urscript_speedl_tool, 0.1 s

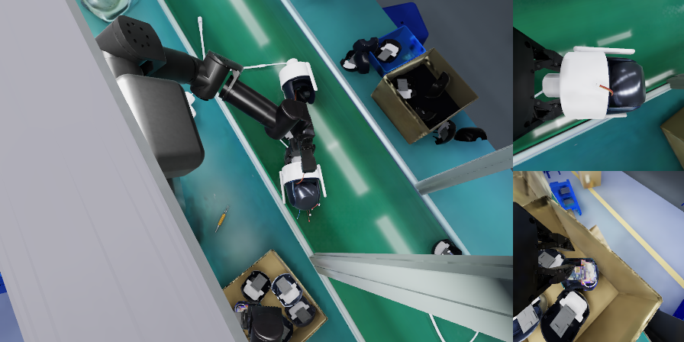R -9 1122 -275, -8 94 -34, 5 34 94, 35. L 165 1165 321, 3 98 -22, -99 0 -13, 61. Camera 1206, 0 97 24, 100 0 0

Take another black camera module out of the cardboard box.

speedl(in_tool([0.002, -0.005, 0.022, 0.00, 0.00, 0.00]), a=5) # right
rq_move(171) # right
speedl(in_tool([0.000, 0.000, 0.000, 0.00, 0.00, 0.00]), a=5) # left
rq_move(205) # left
